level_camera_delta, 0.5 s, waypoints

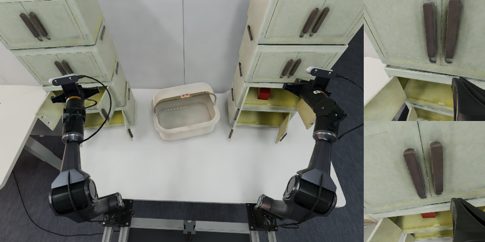R 436 592 552, 5 40 92, 98 14 -11, 0. L -436 608 561, -37 32 87, 93 8 36, 0. Camera 1024, -2 84 54, 100 2 0

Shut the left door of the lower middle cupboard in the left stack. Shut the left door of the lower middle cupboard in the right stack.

R444537466507498497500 L446547455507491506500
